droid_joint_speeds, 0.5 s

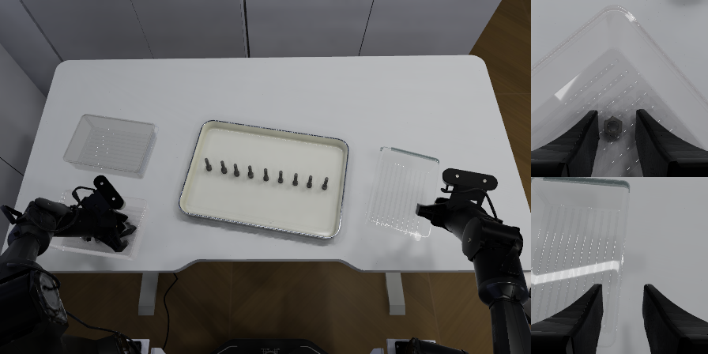R joints -12 67 -39 5 33 -5, 279 -356 121, 56 -12 -82, -21 -98 0, 29. L joints 25 92 -41 -40 45 103, 280 322 18, 28 -32 -91, -75 -67 0, 27. Camera -14 -14 869, 44 2 -90, 1 -100 -2

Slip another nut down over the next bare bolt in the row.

[0.00, 0.00, 0.00, 0.00, 0.00, 0.00, 0.70, 0.00, -0.06, 0.02, 0.01, -0.01, -0.01, 1.00]
